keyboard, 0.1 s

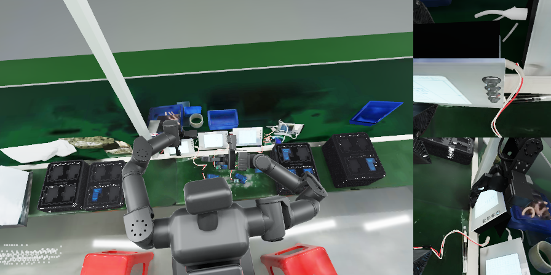R -16 1198 517, -70 64 32, 72 64 28, 108. L -202 1354 655, 0 100 0, 7 0 -100, 92. Camera 1409, -2 88 48, 100 2 0

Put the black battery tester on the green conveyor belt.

R> x1 L> f3 w8 i1 x41
